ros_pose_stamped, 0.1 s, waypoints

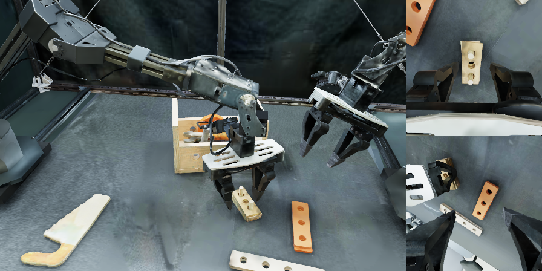R 5 -215 119, -17 43 -89, 23 -86 -46, 60. L -28 -84 23, -3 -2 -100, -51 86 0, 51. Camera -495 -67 480, 83 11 -55, 13 -99 0
right_pose: {position: {x: 0.0046, y: -0.2149, z: 0.1188}, orientation: {x: -0.962, y: -0.132, z: 0.055, w: 0.232}}
right_gripper: {position: 0.0603}
left_pose: {position: {x: -0.0278, y: -0.0836, z: 0.0227}, orientation: {x: 0.265, y: -0.964, z: 0.003, w: 0.016}}
left_gripper: {position: 0.0513}

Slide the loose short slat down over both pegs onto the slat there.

right_pose: {position: {x: 0.0052, y: -0.2144, z: 0.1187}, orientation: {x: -0.962, y: -0.133, z: 0.055, w: 0.232}}
right_gripper: {position: 0.0606}
left_pose: {position: {x: -0.0274, y: -0.0750, z: 0.0629}, orientation: {x: 0.267, y: -0.963, z: 0.008, w: 0.019}}
left_gripper: {position: 0.0518}
